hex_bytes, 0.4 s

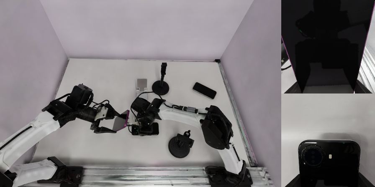R 17 847 331, -24 97 -3, -1 2 100, 72. L -97 652 278, 86 49 -11, -19 10 -98, 71. Camera 888, 1 84 55, 100 -1 0

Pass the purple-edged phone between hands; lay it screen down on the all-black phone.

8037FE7F77F5804800ADB7FE8038058047FF7FC642
